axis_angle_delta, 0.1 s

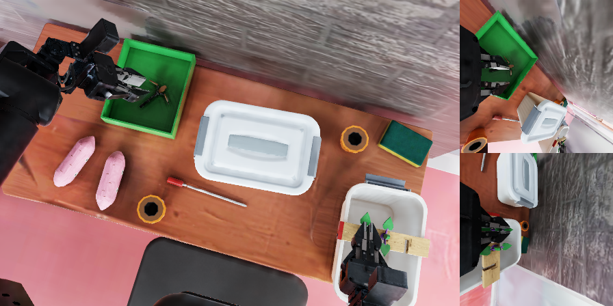R 273 -223 172, 88 5 -47, 6 -100 0, 6. L 447 302 103, 20 -66 -72, -80 -53 26, 30. Camera 203 27 1049, 17 5 -99, 27 -96 0

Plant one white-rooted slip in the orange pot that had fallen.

right position: -1.3 -0.2 0.6; rotation: -0.88 -0.18 0.44 0.3; gripper: 0.0
left position: 0.0 0.0 0.0; gripper: 3.1
